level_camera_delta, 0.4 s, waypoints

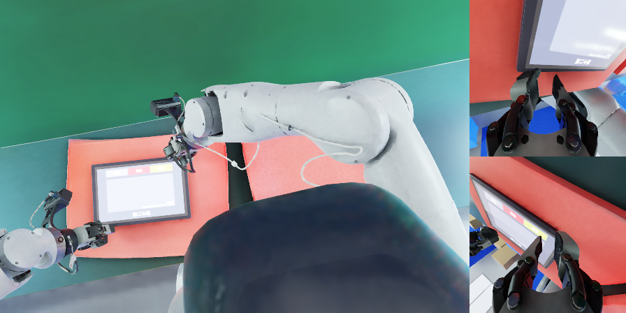R -155 908 139, -48 85 -22, 78 52 34, 19. L -316 909 -45, 41 90 15, 80 -44 41, 17. Camera 958, 0 99 15, 100 0 0

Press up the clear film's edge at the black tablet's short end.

R480493515499468503525 L510495497504468501520
